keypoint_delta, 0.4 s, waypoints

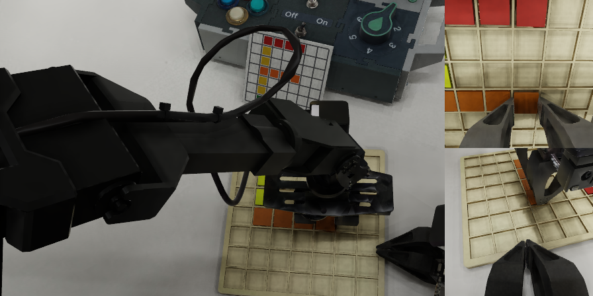R 110 711 183, -79 54 29, 35 1 94, 0. L 37 708 231, 0 100 0, 99 0 -12, 22. Camera 729, -13 89 43, 99 14 0

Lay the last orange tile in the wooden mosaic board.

R500501500501504500501504500 L500500500515500498485500502
